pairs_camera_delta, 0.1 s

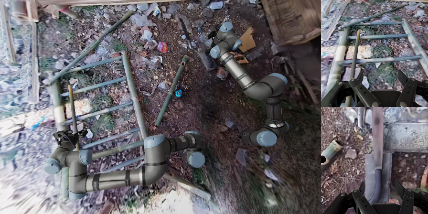R 465 -499 1224, 0 20 98, 92 -39 8, 78. L -557 151 900, -15 -43 89, 97 -23 5, 87. Camera 1256, 0 -20 -98

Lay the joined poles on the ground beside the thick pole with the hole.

R: rotation rx=+0.1 ry=+0.0 rz=+0.0 grip=-1 | L: position x=-61 y=+78 z=+50 rotation rx=+1.6 ry=-1.7 rz=-0.2
